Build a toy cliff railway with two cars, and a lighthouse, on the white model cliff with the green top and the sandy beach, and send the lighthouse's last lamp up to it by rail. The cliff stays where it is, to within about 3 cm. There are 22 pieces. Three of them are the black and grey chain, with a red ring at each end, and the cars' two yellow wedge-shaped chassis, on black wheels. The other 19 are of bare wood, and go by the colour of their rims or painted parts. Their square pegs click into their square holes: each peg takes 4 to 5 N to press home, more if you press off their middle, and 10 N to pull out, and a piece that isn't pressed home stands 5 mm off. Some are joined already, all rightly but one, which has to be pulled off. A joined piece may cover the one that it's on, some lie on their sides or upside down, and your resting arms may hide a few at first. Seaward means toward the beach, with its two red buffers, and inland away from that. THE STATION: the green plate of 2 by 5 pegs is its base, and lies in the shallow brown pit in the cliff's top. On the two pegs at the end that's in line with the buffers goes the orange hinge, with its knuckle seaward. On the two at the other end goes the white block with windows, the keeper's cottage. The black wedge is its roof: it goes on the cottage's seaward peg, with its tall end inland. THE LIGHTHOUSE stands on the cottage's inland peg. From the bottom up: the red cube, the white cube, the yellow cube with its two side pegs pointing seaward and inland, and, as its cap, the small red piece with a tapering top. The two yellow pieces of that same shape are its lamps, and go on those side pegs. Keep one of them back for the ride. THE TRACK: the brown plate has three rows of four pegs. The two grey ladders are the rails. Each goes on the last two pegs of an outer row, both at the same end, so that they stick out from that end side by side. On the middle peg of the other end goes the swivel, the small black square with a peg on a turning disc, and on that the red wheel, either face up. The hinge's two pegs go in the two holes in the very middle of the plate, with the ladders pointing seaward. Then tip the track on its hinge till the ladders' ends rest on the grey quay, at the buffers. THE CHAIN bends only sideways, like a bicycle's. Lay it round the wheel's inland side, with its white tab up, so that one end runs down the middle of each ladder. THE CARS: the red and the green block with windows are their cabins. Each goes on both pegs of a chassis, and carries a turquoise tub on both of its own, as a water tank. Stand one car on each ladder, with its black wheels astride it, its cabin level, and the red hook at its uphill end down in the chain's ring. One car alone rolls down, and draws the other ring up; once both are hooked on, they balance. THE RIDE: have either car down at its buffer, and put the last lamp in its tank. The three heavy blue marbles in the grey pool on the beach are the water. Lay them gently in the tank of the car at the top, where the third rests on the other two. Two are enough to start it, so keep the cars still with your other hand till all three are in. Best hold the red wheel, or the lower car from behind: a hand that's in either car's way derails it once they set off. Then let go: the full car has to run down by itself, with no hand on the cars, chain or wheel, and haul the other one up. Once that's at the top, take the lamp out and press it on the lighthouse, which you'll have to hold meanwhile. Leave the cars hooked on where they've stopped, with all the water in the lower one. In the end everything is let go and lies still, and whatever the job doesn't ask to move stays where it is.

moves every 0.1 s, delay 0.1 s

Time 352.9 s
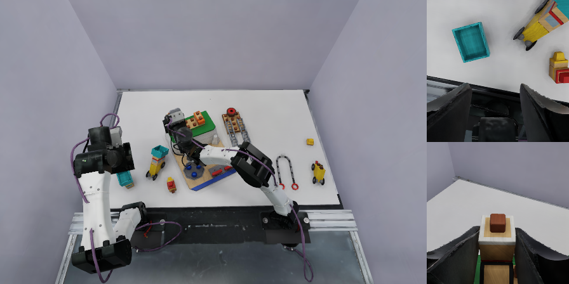C559 R453684399457489590590499543044 L416684337488587547597500525056

R500488500502500503500
R499487500502500503500
R499486500502500504500
R499485500502500504500
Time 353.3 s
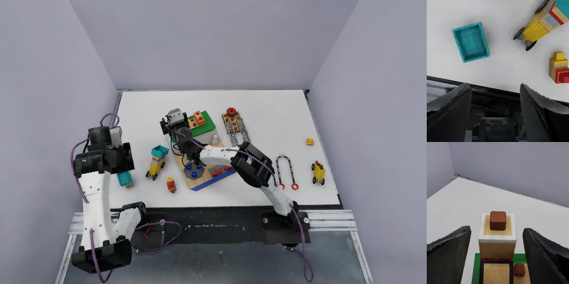C559 R453684399457490590590498543056 L416684337488587547597500525056

R499484500503500504500
R499484500503500505500
R499483500503500505500
R499483500503500505500
R499483500503500505500
R499483500503500505500
R499483500503500505500
R499483500503500505500
R499484500503500505500
R500484500503500505500
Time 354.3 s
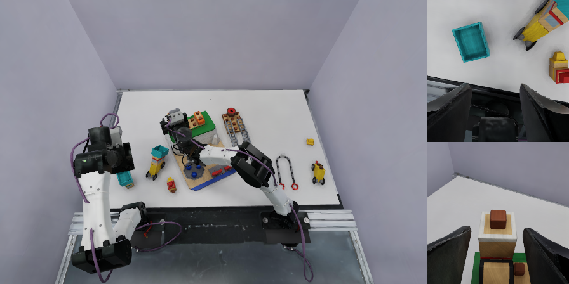C559 R453685399457490590590498543056 L416684337488587547597500525056

R500486500502500504500
R500489500502500503500
R500490500
R500490500
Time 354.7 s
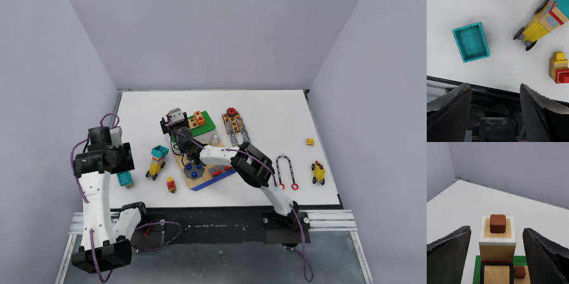C559 R453683399457488590590499543056 L416684337488587547597500525056

R500491500
R500491500
R500491500
R500493500
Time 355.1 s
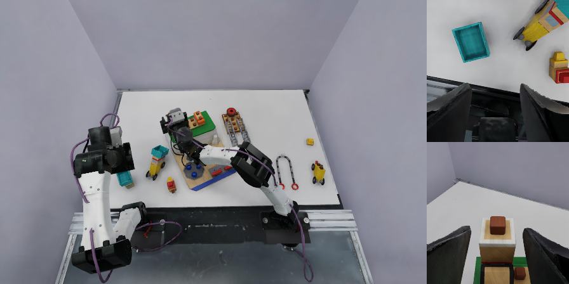C559 R453683399457487589590500543056 L416684337488587547597500525056

R500494500
R500494500
R500494500
R500494500
R500494500
R500494500
R500495500
R500496500
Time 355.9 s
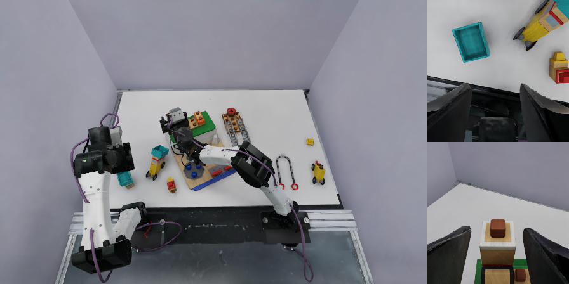C559 R453682399457486589590500543056 L416684337488587547597500525056

R500497499
R500497500
R500498499
R500498499
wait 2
R501496499 L502501499501500500500
R501493498 L504502499
R502484495 L510506498503499501500
R504476493 L515511498503498501500
R506464489499499499500 L520515496505497502500
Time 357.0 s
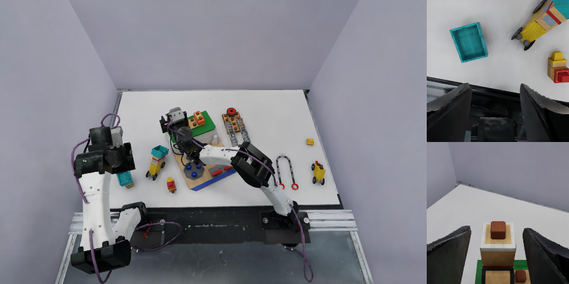C559 R453681400457486589590500543056 L417684337489587548597499524056

R509453486 L520516496506495502500
R513452478497498499500 L518517498507492503500
R516459472494497498500 L516516499507491503500
R521478464489495494500 L513516501507489503500
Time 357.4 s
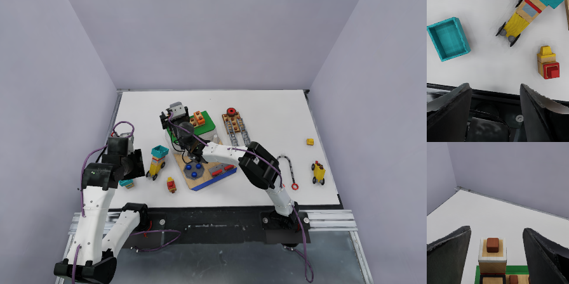C559 R456670398457486589590501543056 L427688334491584554598499518056

R525500457484492490500 L511515501507488503500
R518517465484493489500 L504510503506488502500
R521524468483492488500 L505510503507488502500
R523526468481491487500 L506510502508489503500
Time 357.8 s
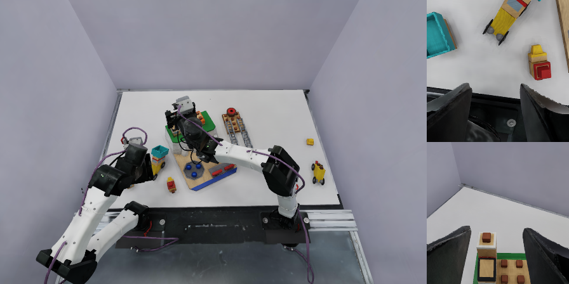C559 R464659389455493589589502545056 L432692333490581557598499520056

R519530472483491487500 L505510502506491503500
R527519473483491488500 L507511501507491503500
R533512476483491489500 L505512501507489504500
R528518480485492489500 L503513500506491505500
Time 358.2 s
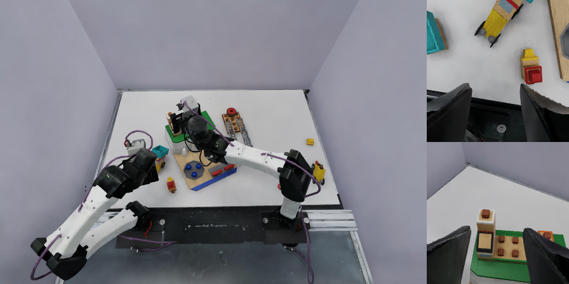C559 R469659382449507586586500551056 L437693333489578561597496522056

R535517482484493488500 L506515499505491506500
R538518481483492487500 L505516499507489506500
R530523483484493488500 L502513499506491506500
R534517481484493488500 L506516498508491507500
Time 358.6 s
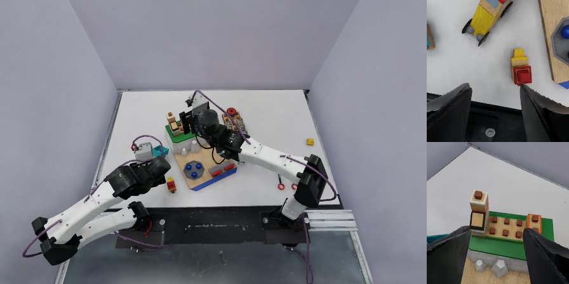C559 R479657379445519581583499556056 L443696332488576563597496523056

R536511478484492489500 L508516499510490506500
R529510481486493490500 L505513500510492507500
R534501480486493491500 L508515500511492507500
R536496478486492491500 L509514501513490506500
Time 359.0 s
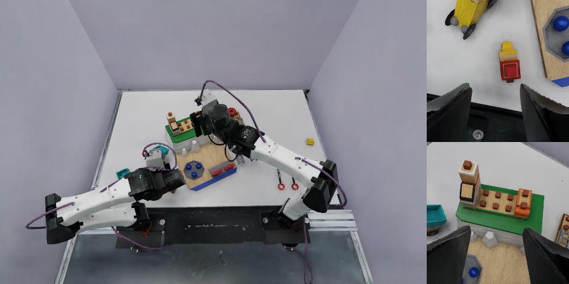C559 R489659376444534576580498560056 L450701330484574565597499525056

R530500480488493492500 L506511501512492506500
R532500479488493491500 L504509502512493505500
R529502479489493491500 L500507505511493505500
R528503480489493490500 L500504505511495504500
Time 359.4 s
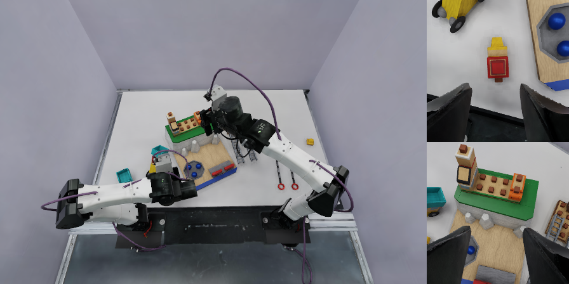C559 R497655373443543570578499563056 L456706329478570568595500531056

R524503483491494492500 L498503504510497505500
R521503483492495493500 L495501504509498505500
R518503484492495494500 L493498505508499505500
R517503486493495494500 L492498505508499506500
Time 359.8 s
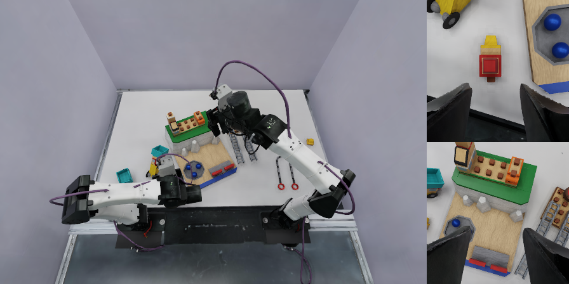C559 R503654370443550566575499566056 L458708328476568569594498534056

R515502488494496495500 L492498505507500507500
R514502488494496496500 L492498505507500507500
R511503489495497496500 L491497505507501506500
R511501489495497497500 L490495506507501506500
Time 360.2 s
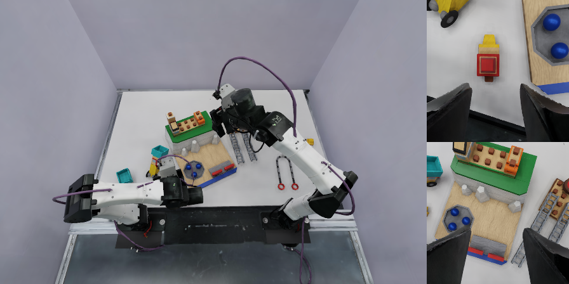C559 R507653369444555562574499567056 L459708328475567570594498535056

R511501490496497497500 L490495505507501506500
R511501490496497497500 L490496505506501506500
R509502492497497498500 L490496505506501506500
R506501492497498499500 L489496505506501507500
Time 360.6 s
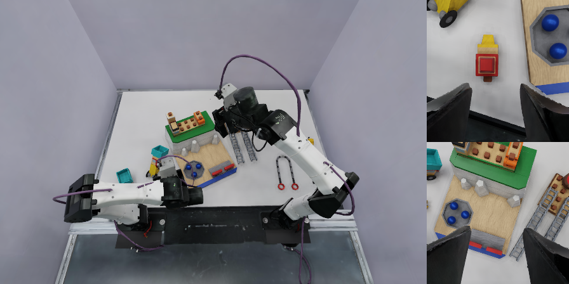C559 R509653368444557560573499568056 L459708328476567570594497535056

R504501493498498499500 L489496505506501507500
R503501493 L489496505506501507500
R503501494 L489496505506501507500
R503501494 L489496505506501507500
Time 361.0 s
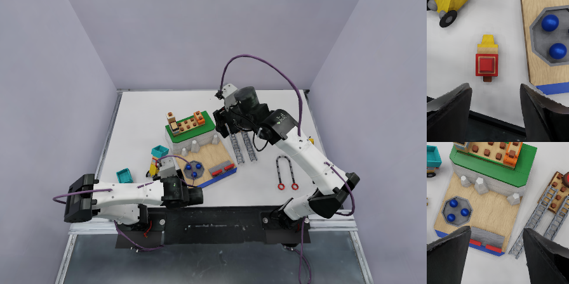C559 R510653367445558559573499569056 L459708328476567570593497535056

R503501494 L490496505505501507500
R503500494 L490497504504501506500
R503501494 L490497504504501506500
R503501494 L491497504504501506500
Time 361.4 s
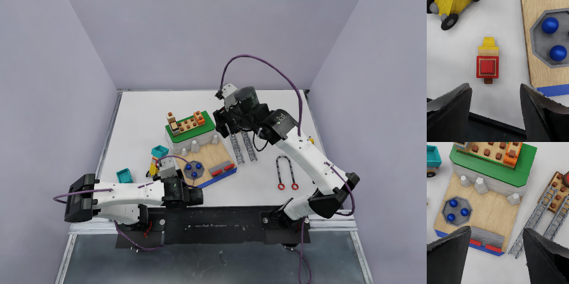C559 R510653367445558559572499569056 L459708329475566571594497535056

R503501494 L491497504504501506500
R503501494 L491497504504501506500
R503501494 L491497504504501506500
R502501494 L491497504504501506500
R502501496 L491498503503501505500
R501502498 L493499502502501504500
R500503499 L495500500
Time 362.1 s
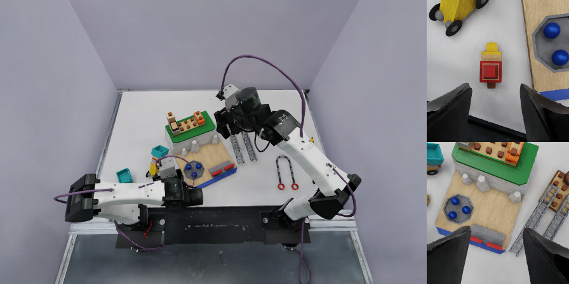C559 R510653366444559558572499570056 L458707330473563573594500535056

R500502500 L497500500
R500502500 L498501499
L498501500
R500502500 L498501499
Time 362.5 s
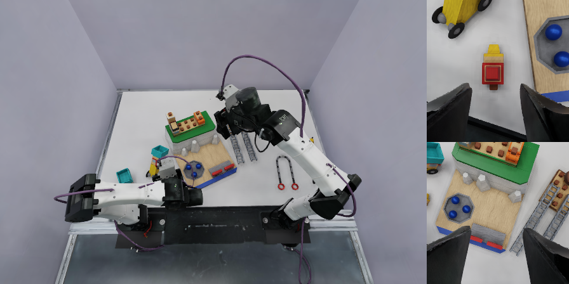C559 R510653365444559558572499570056 L457707330473562574594501534056

L498501500
L498501499
L498501500
L498501499
L498503500
L498505501
L497510502
L497515503500501499500
L499519505
L500521506500502497500
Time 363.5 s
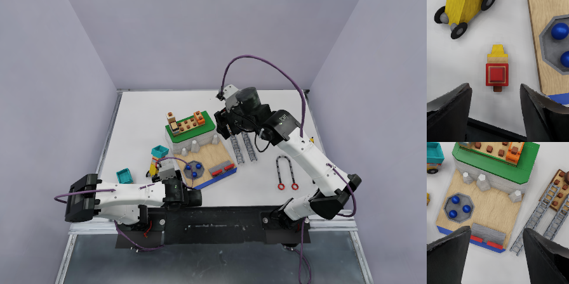C559 R510653365444559558572499570056 L456709330472561574594503534056

L503519507500501496500
L505517507501501496500
L506511506501501496500
L506510505501501497500
